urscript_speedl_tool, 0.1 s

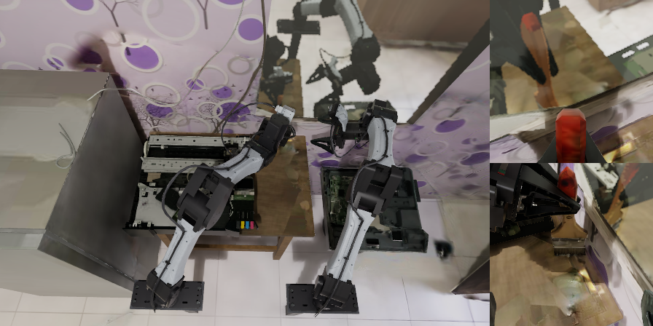R 269 835 594, -85 42 31, 35 2 94, 98. L 138 855 643, 27 43 86, 91 18 -37, 10. Camera 994, 2 87 49, 100 -2 0

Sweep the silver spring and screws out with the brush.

speedl(in_tool([0.000, 0.000, 0.000, 0.00, 0.00, 0.00]), a=5) # right
rq_move(0) # right
speedl(in_tool([-0.003, 0.022, -0.017, -0.58, 0.10, 0.30]), a=5) # left
rq_move(255) # left
